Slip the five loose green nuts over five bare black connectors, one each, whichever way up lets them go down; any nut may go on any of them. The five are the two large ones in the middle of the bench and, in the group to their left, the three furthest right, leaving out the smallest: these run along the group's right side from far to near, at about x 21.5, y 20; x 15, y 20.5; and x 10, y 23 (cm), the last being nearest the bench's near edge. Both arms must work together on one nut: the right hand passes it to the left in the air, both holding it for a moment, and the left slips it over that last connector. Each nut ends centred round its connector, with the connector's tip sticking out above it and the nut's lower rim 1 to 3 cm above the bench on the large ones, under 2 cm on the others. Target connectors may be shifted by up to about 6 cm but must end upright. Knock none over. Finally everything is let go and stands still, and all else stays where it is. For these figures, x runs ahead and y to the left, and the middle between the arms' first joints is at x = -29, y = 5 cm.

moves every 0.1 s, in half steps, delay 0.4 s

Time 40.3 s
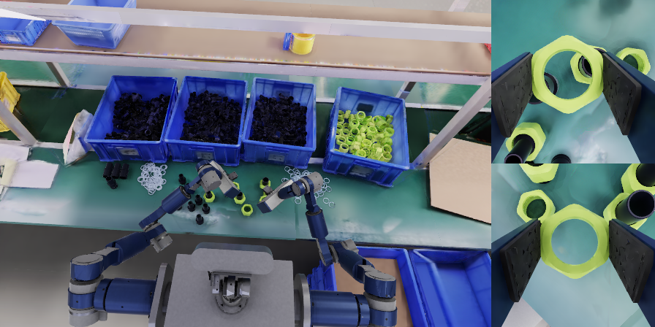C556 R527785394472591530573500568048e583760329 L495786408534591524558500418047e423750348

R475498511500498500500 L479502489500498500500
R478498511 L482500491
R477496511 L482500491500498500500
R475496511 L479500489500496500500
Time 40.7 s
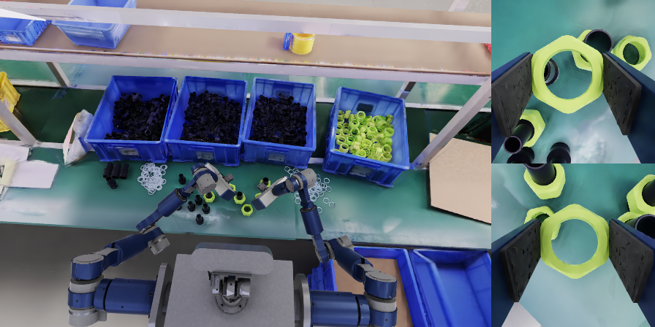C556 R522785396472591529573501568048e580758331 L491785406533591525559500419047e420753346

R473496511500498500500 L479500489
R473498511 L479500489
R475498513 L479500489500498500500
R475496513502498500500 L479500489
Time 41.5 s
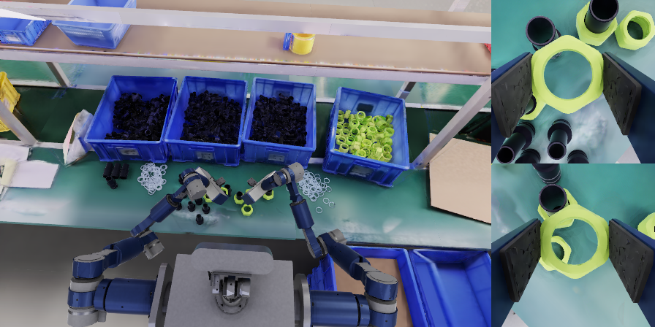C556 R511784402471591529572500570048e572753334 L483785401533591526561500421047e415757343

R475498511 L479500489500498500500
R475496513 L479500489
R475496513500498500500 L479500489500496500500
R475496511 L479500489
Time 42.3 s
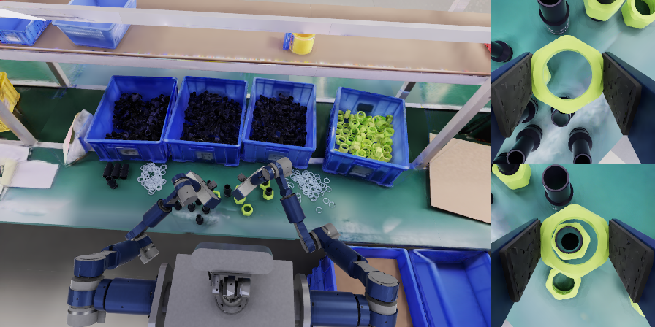C556 R501783406471591529570500571048e565746337 L474785397531591527564501423048e410760340

R477496511 L484504493498498500500
R478498509 L486504493
R480498509500498500500 L488502493
R482498509 L488502495500498500500
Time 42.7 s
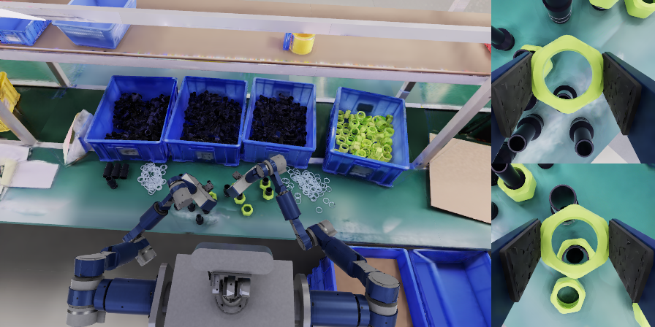C556 R496783409470591528569500572048e562743338 L471786395531591527565501424048e408762339

R484498507 L490502494
R486498507 L492504494
R488498507 L492504496
R488498505 L492502496500498500500
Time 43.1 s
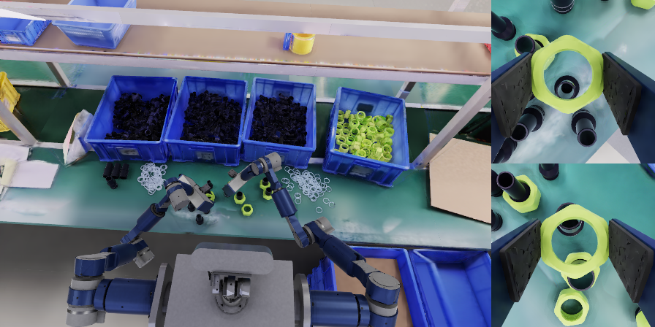C556 R492783411470591528569500573048e559739339 L468786394531591527566500424048e406763337

R488500505 L492500496
R492500504 L494500496
R496502502 L498504498
R498506500 L500506500
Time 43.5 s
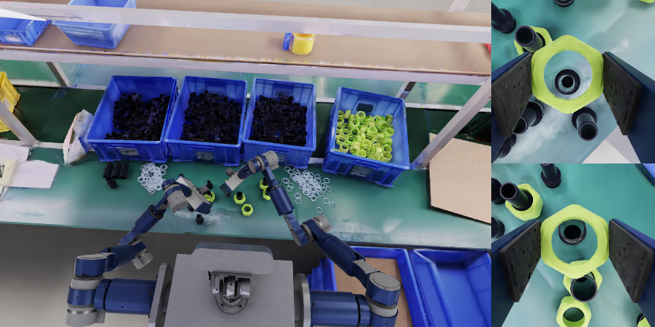C556 R489783412470591528569500573048e557737340 L466787393531591527566500425048e405764336

R498508500 L498506500
R496508502 L498506500
R496508502 L498506500
R496508500500498500500 L500506498
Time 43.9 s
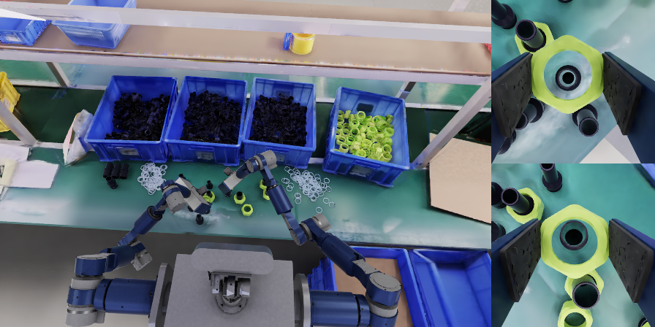C556 R488783413470591528569500573048e556736340 L466787392530591527566500425048e404764336

R498508500 L500506498
R498508502 L498506500
R496506502 L498506500
R496506500 L500506500
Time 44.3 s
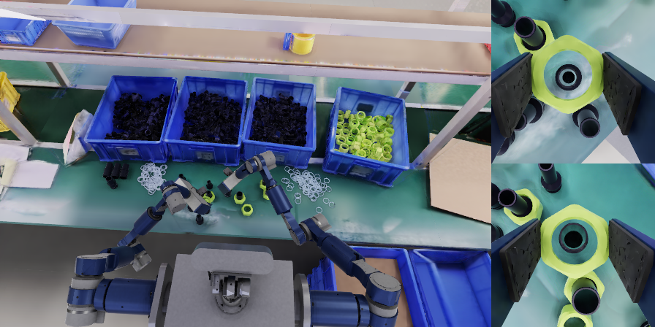C556 R488785413470591528568500573048e555735340 L465789392530591527567500425048e403765335

R498504500 L500504500
hold
hold
hold
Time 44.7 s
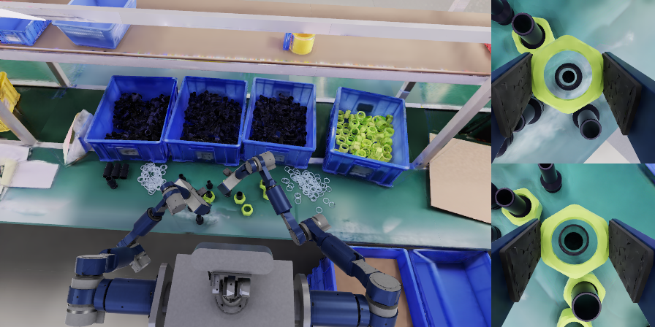C556 R487786414470591528568500573048e555735340 L465790392530591527567500426048e403765334

R498510500 L498512500
R494520500 L496524498
R496520500 L498530498
R500516500 L500530500
R502516500 L500528500
R502512500 L500520498
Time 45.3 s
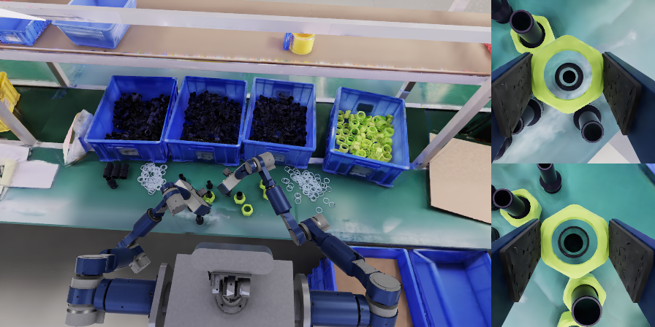C556 R487788414470591528568500573048e555736339 L465792392530591528567500426048e402766333

R500504500 L500520498
L500524500
L498528500
L498520500
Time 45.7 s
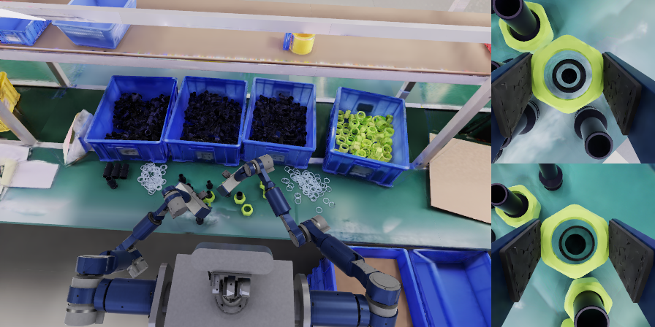C556 R486791414470591528568500573048e555737339 L465798392530591527567500426048e401768330

L500522500
L500526500
L500520500
L500510500500500500514
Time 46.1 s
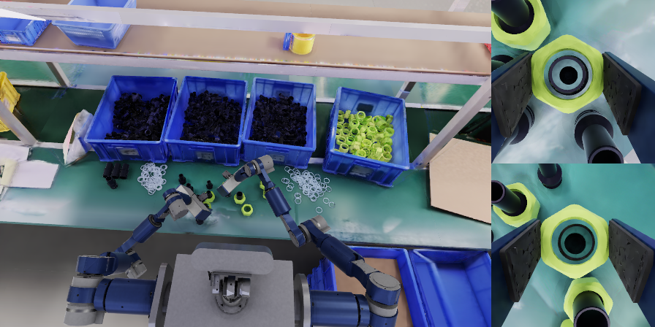C556 R486791414470591528568500573048e555737339 L465802392530591527567500425048e400770327

L500504500500500500509
L500500500
L500496500
L500484500
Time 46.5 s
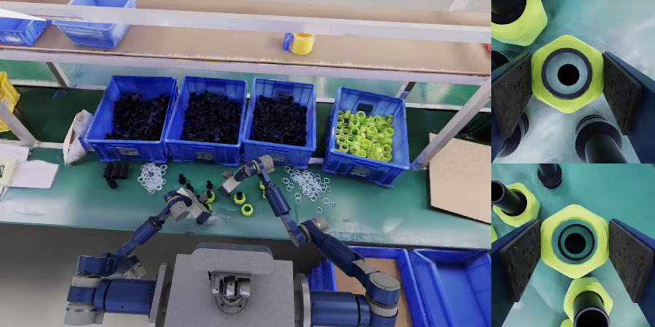C556 R486791414470591528568500573048e555737339 L465806392530591528567500426055e399771326

L500476500
L500472500
L500480500
L502478500
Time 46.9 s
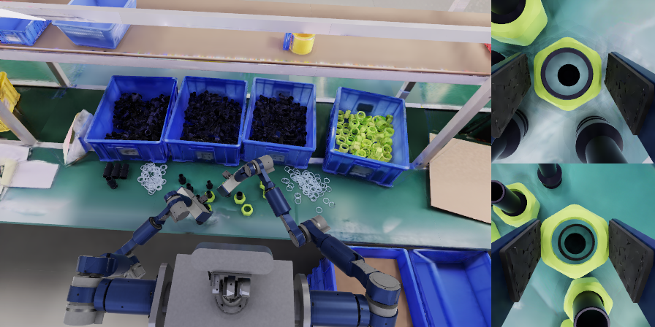C556 R486791414470591528568500573048e555737339 L464806392530591527567500425057e399770326

L502476500
L500474500
L500476500
L500478500
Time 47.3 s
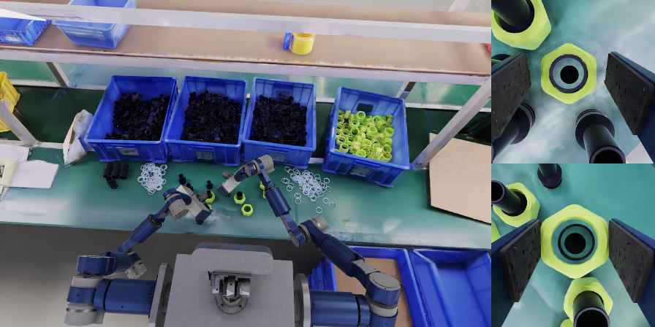C556 R486791414470591528568500573048e555737339 L465801392530591527567500425057e400769329

L500482500
L500484500
L500484500
L500486500
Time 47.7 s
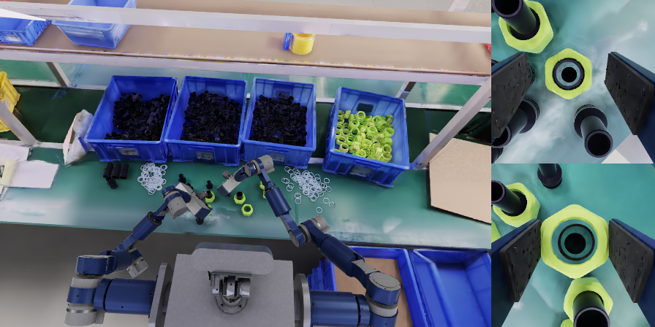C556 R486791414470591528568500573048e555737339 L465796392530591527567501425057e401768331

L502488502
L500490502
L500490500
L500492500
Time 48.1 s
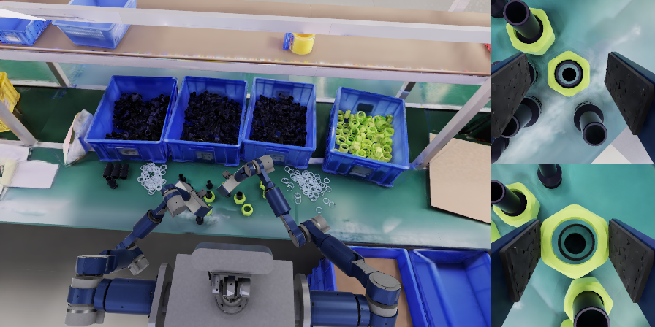C556 R486791414470591528568500573048e555737339 L465793392530591527567501425057e402767332

L500492500
L500490500
L500490500
L500490500
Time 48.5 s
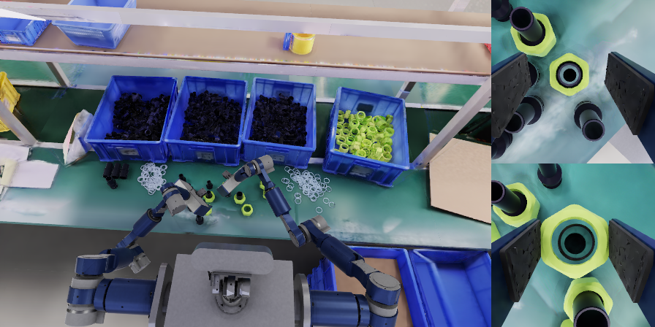C556 R486791414470591528568500573048e555737339 L465791392530591527567501425057e402766334

L500492500
L500492500
L500490500
L502490500
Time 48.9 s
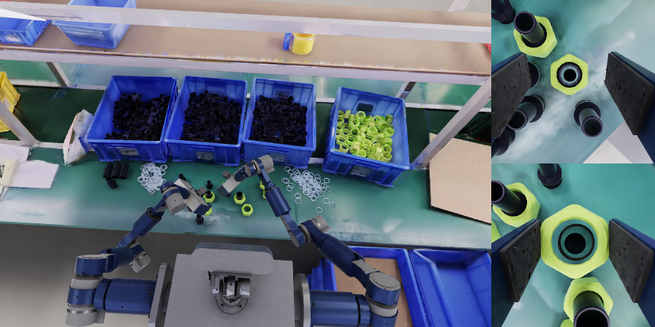C556 R486791414470591528568500573048e555737339 L465789392530591527567501425057e403765335

L502492500
hold
hold
hold
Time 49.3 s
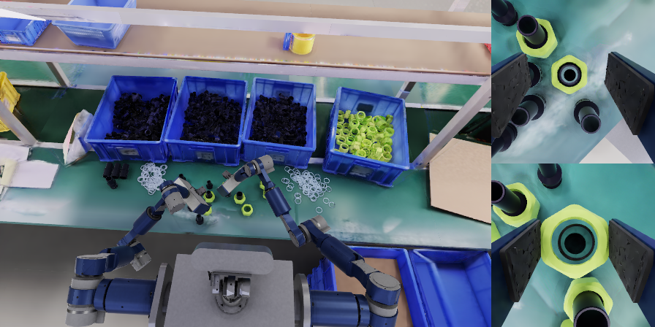C556 R486791414470591528568500573048e555737339 L465787392530591527567501425057e403764335

hold
R502504500
R502506502
R502508502
R500508500
R500508500
R500508500
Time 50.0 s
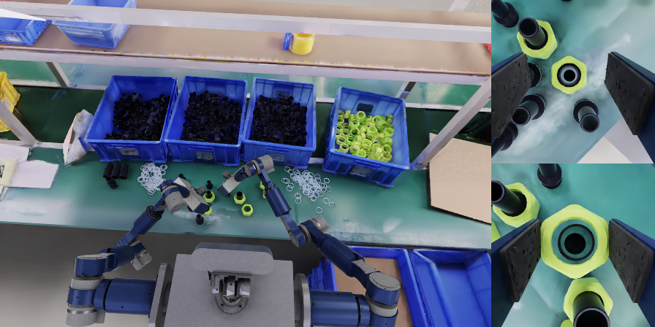C556 R487792414470591528568500573048e555737339 L465786392530591527567501425057e404764336

R500508500
R502508500
R500506500
hold
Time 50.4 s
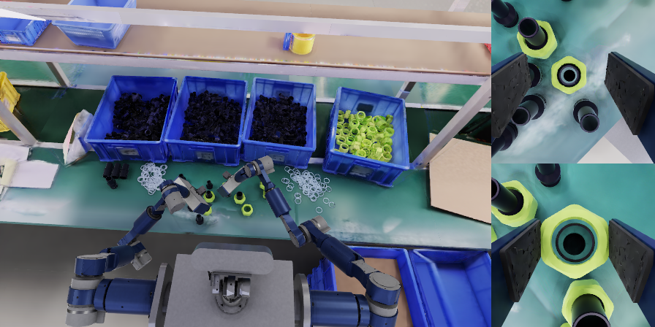C556 R486793414470591528568500573048e555737339 L465786392530591527567500425057e404764336

hold
hold
hold
R500512500
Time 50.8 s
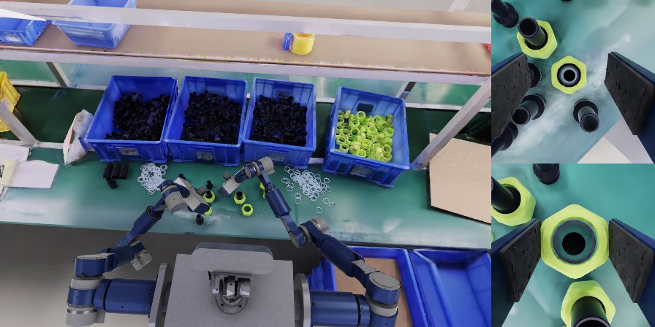C556 R487795414470591528568500573048e555738338 L465786392530591527567500425057e404764336

R502522500
R500528498
R500528500
R500518500500500500514
R500506500500500500509
R500500500
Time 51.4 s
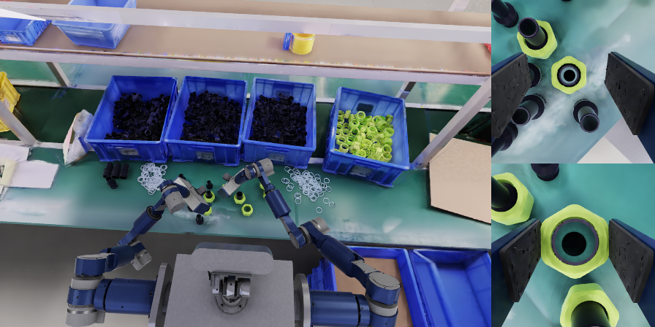C556 R487798414470591528568500573048e555739338 L465786392530591527567500425057e404764336

R500496500
R500486500
R502476498
R502472498
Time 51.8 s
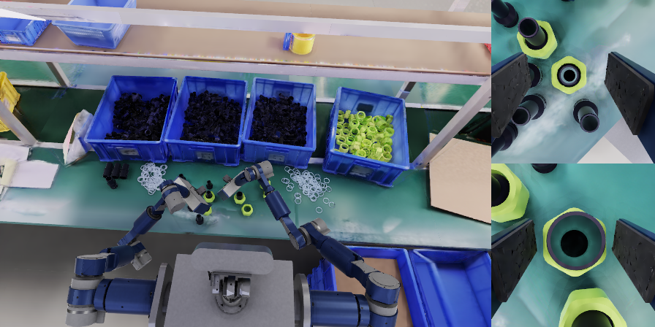C556 R487800414470591528568500573057e555739337 L465786392530591527567501425057e404764336

R500480500
R504482496504502504500
R508478492508504506500
R510478490508504506500
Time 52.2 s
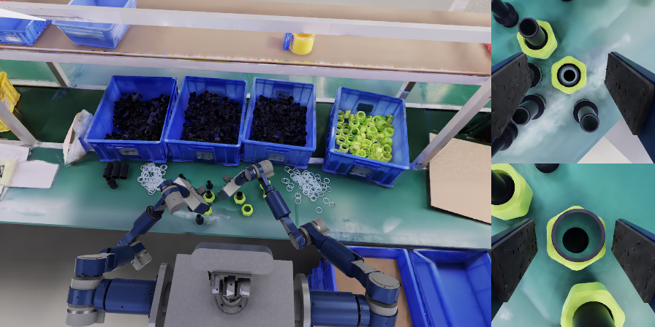C556 R487797413470591528568500573057e556740337 L465786392530591527567501425057e404764336

R510478490506504506500
R510478490506504506500
R510482490506502506500
R513486487510504508500
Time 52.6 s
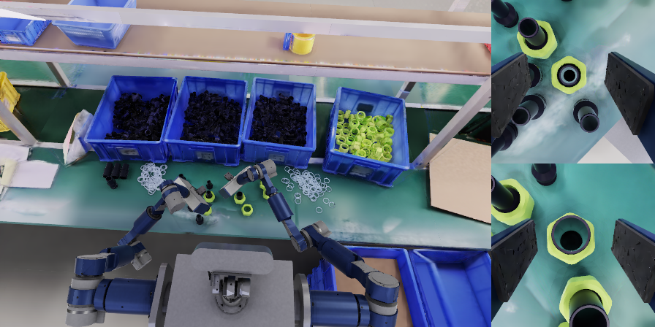C556 R489792413468589533570498571057e558744336 L465786392530591527567501425057e404764336

R517490483514508509500
R519496481515508511500
R515496483510504510500
R515500483512506507504
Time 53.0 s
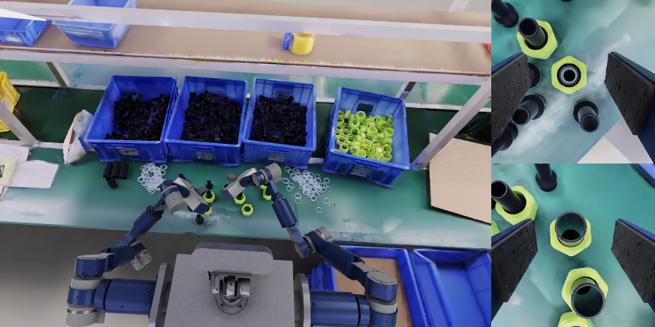C556 R491787411464584540572498569057e562751331 L465786392530591527567501425057e404764336

R519502483514508509500
R521506479515506511500
R515504485510506510500
R515508483510506508500
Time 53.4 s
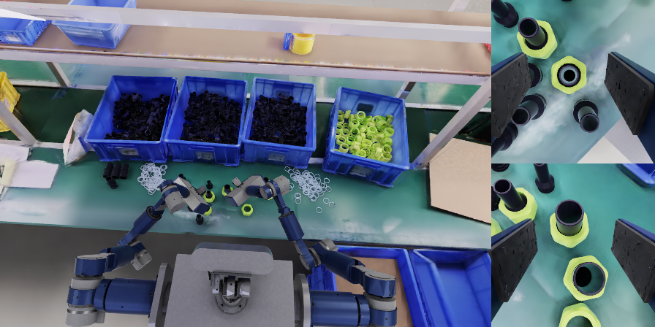C556 R494785408460577550576496565059e568761324 L465786392530591527567501425057e404764336

R517506481514506509500
R519510479515506511500
R515508485510506510500
R517508485510506508500
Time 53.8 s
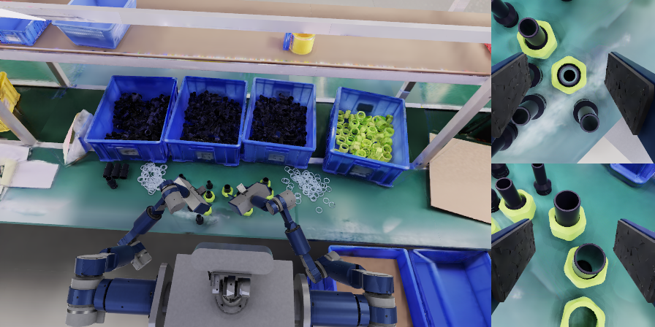C556 R498786404458569559579496561060e574769314 L465786392530591527567501425057e404764336

R517508483514506509500
R519512479515508511500
R517510483510506510500
R515510483512506507505
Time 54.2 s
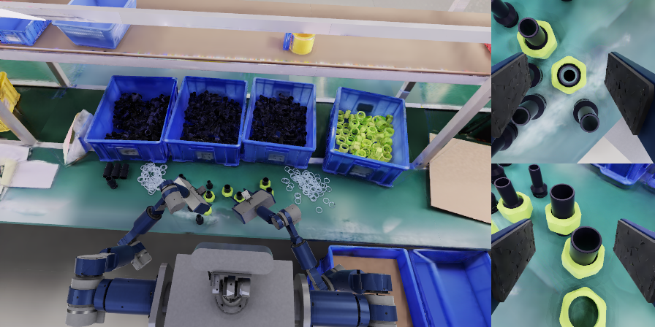C556 R501787401456559567582496557060e580775303 L465786392530591527567501425057e404764336

R517510483514506509505
R517512479510506510500
R515510483510506508500
R510506490508504506500
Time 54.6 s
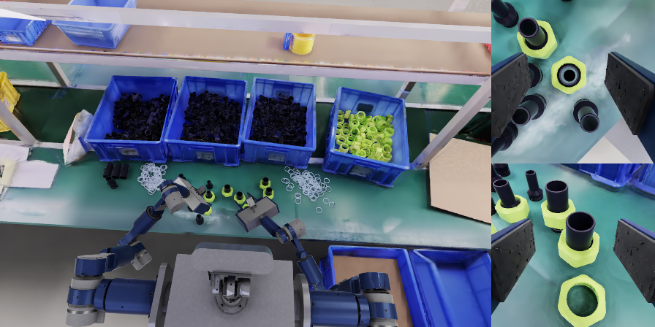C556 R505788398456548575585496552064e586778292 L465786392530591527567500425057e404764336

R508508492506502506500
R508508492506502506500
R510510492506504504500
R510508490506504504500
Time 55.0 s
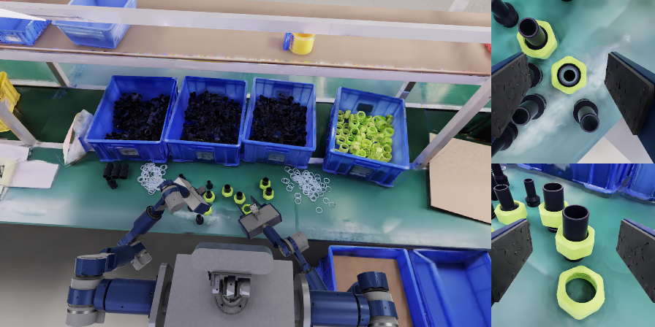C556 R507791393455541580587498550065e589780282 L465786392530591527567500425057e404764336

R508508492506502506500
R508508494504502504500
R508508494504502504500
R506506494504502504500
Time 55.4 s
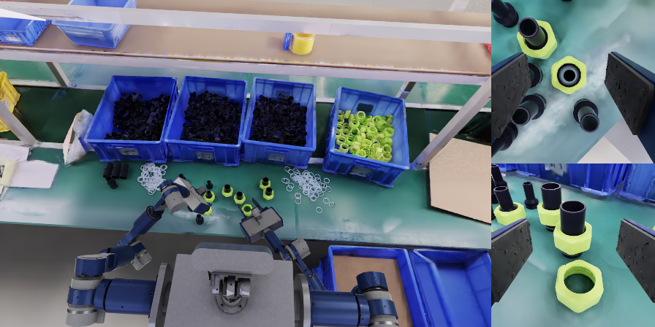C556 R509791392456534583588498548065e591780276 L465786392530591527567501425057e404764336

R504506494
R504504496502502502500
R504506498
R502510498502502502500
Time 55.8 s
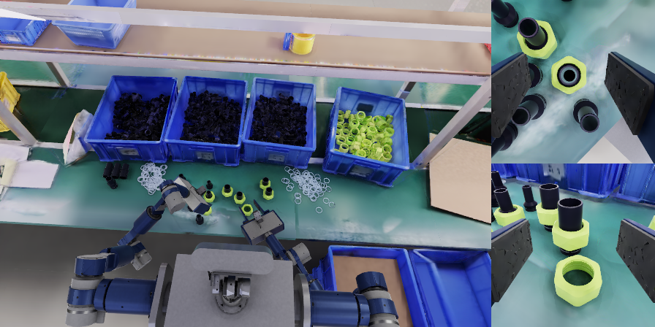C556 R510793391456530585589499546065e592780272 L465786392530591527567501425057e404764336

R502508498
R504508496502502502500
R504508496
R502510496502500502500
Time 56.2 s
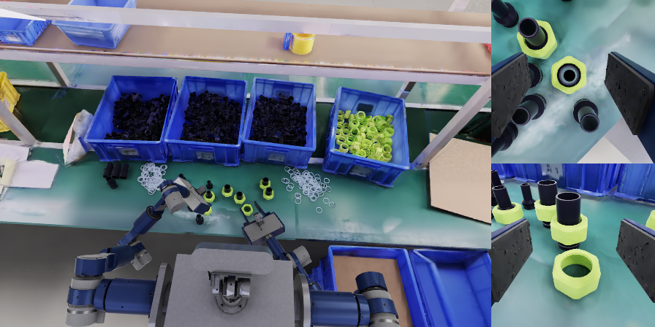C556 R511794390457528586589499545065e591780269 L465786392530591527567501425057e404764336

R502508498
R502506498502502502500
hold
hold
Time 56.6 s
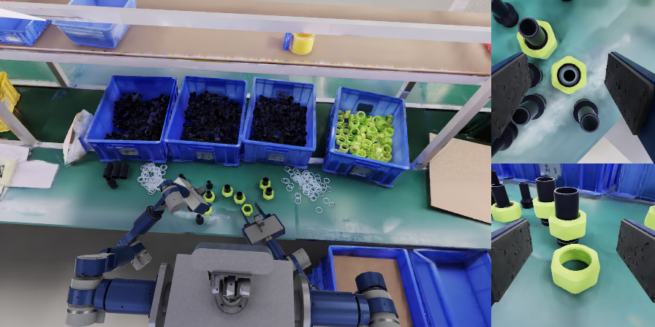C556 R511796390457526586589500545065e591779267 L465786392530591527567500425057e404764336

hold
hold
R498510508 L500498500
R495520514 L500496500
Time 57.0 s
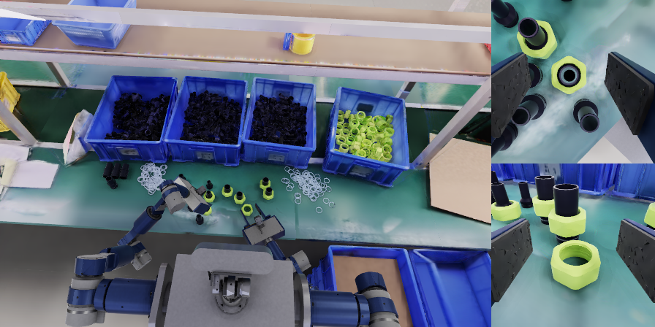C556 R512797389457525587590500544065e590779266 L465786392530591527567500425057e404764336

R493524514 L500494500
R494512510 L500496500
R496516508 L500494500
R496522508 L500490500
R498526508 L502490500
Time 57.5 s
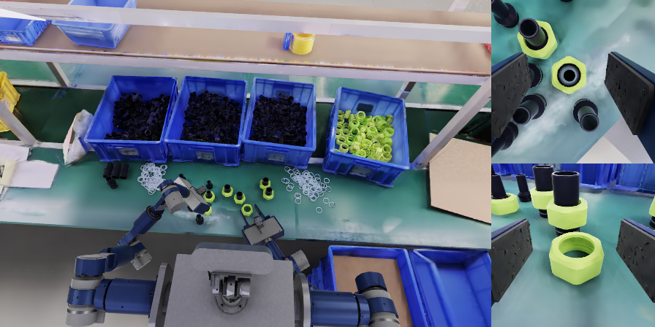C556 R511801391457526587590500544065e589779267 L465786392530591527567501425057e404764336

R498518506 L502494500
R498508502500502500495 L504488500
R500502500500502500495 L506480502
R500502500500500500489 L512476501
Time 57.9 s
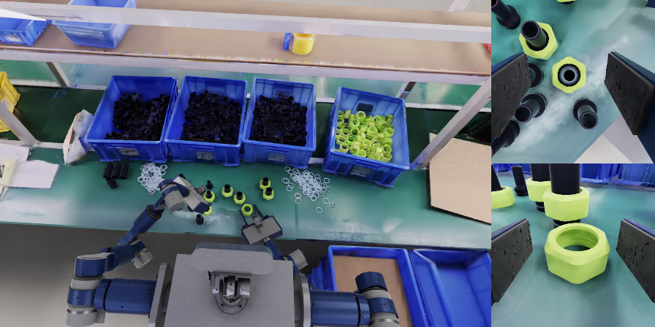C556 R510805392457526587590500544065e588780268 L465784392530591527567501425057e405763337

R500502500500500500489 L518476499
R500502500500500500489 L514482499
R500500500500500500489 L516486501498500502500
R500500500500500500489 L520486501
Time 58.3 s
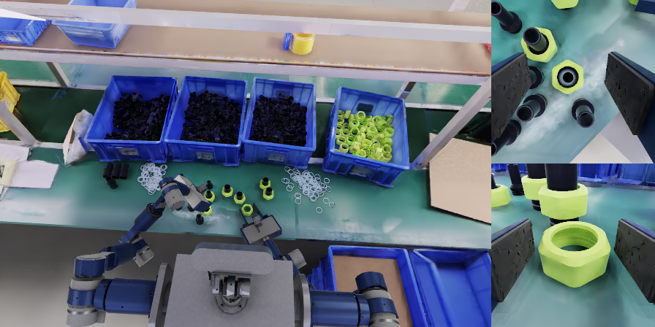C556 R510805393458525587590500543056e587780269 L466780392530591528567500426057e407762339

R500500500500500500489 L520486501
R500500500500500500495 L522490501
R500498500500500500495 L526490501498500502500
R500498500500500500495 L524492499
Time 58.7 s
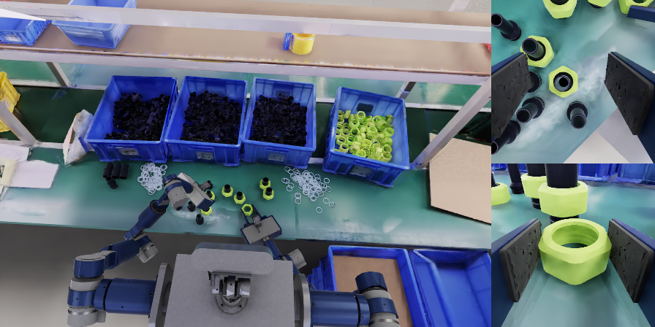C556 R510806393458525587590500543048e587780269 L470777392530592527567500426057e411759342

R500488500500500500505 L522492501498500502504
R500476500 L524494501
R500470500 L526494501
R498472500 L518496499
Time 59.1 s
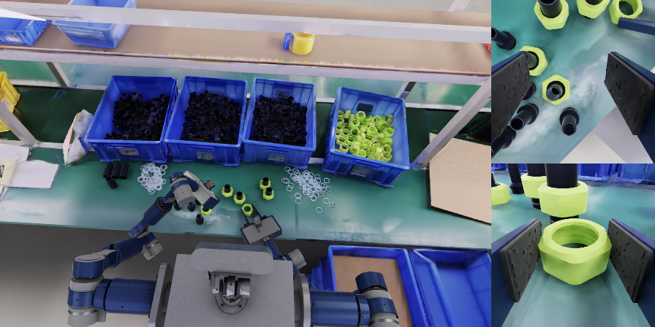C556 R510806393458525587590500543048e587780269 L475775392529592526567500425057e415756344

R496472500 L512498499
R496472500500498500500 L510500500498500502500
R498470500 L510498502
R498470500 L510498502
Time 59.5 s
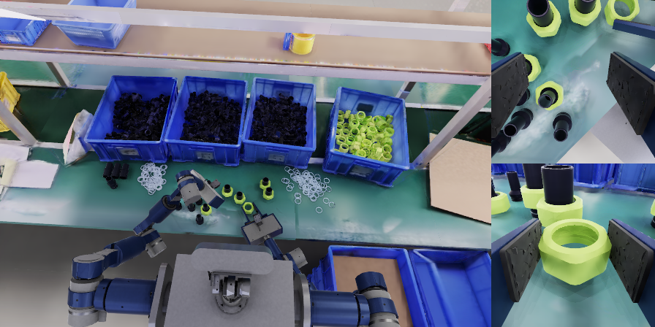C556 R511801394459526587590499543048e587780269 L479774392528593525567500426060e419755345

R496470500 L510500500
R498478500 L508500500
R488482499500494500500 L508498500
R478484499500492500500 L508498500
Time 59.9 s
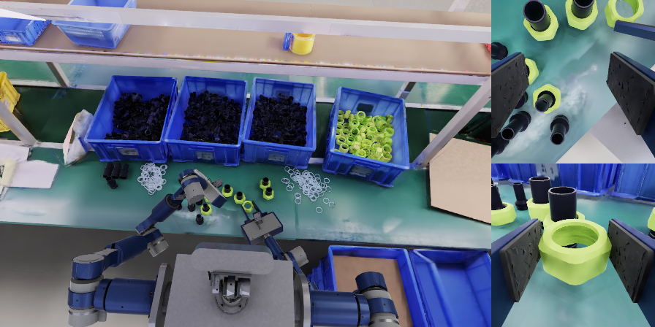C556 R510795393458526587590500543048e588780270 L481774392527593524567500426060e421753346

R476484499500492500500 L508500500
R474486499500492500500 L506500502
R474486499500490500500 L506500502
R476484499500490500500 L508498500498500502500
